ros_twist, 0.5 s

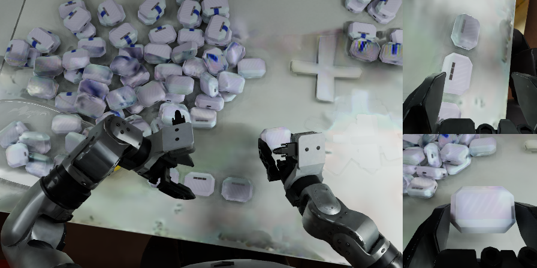R 255 -138 75, 83 20 -52, 12 -98 -19, 58. L 195 27 80, -33 -66 -68, -91 4 41, 63. Camera 83 15 732, 28 -2 -96, -8 -100 0

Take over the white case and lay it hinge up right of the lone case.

right_twist: {linear: {x: -0.019, y: -0.002, z: 0.035}, angular: {x: 0.09, y: -0.33, z: 0.25}}
right_gripper: {position: 0.018}
left_twist: {linear: {x: -0.005, y: -0.039, z: 0.027}, angular: {x: -0.30, y: 0.37, z: 0.14}}
left_gripper: {position: 0.064}
